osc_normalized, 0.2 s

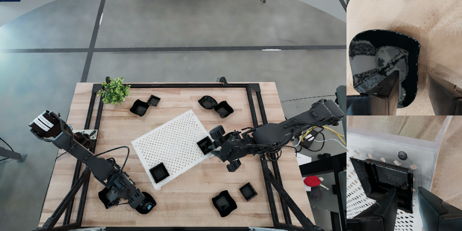R -63 -147 179, 14 54 -83, -78 -46 -43, 19. L -233 180 27, -36 -36 -86, 61 61 -51, 27. Camera -256 12 930, 43 0 -91, 0 -100 -1

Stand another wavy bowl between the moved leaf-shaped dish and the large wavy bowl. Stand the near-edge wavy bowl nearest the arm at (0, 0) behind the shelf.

[-0.003, 0.000, -0.001, 0.000, 0.000, 0.000, 0.50, 0.000, 0.000, 0.000, 0.000, 0.000, 0.000, 0.30]
